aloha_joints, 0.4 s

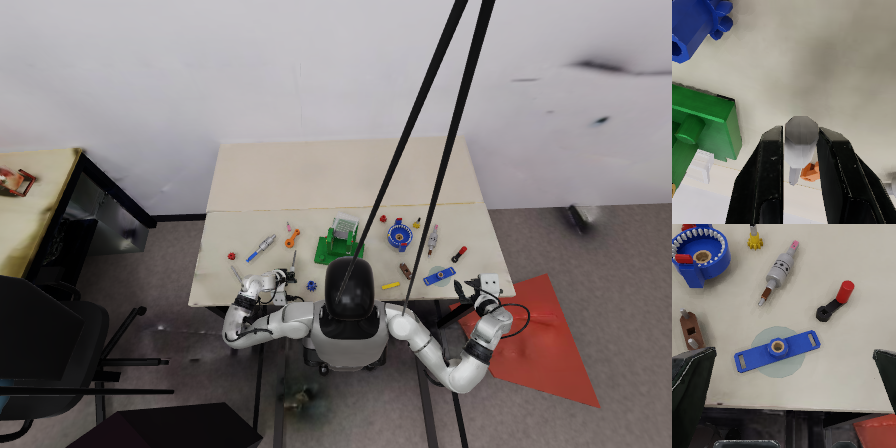R joints 54 -49 -87 -21 55 52 57, 128 -376 211, 81 9 -58, 11 -99 0, 82. L joints 19 70 26 -32 64 -63 -31, 198 210 66, 45 -27 -85, 8 96 -26, 15. Camera -179 24 1119, 49 2 -87, 1 -100 -1
[0.324, 1.221, 0.462, -0.551, 1.120, -1.092, -0.538, 0.19, 0.935, -0.853, -1.518, -0.358, 0.968, 0.899, 0.989, 1.00]

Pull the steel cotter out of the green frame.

[0.315, 1.228, 0.452, -0.428, 1.324, -1.135, -0.486, 0.00, 0.935, -0.853, -1.518, -0.358, 0.968, 0.899, 0.989, 1.00]
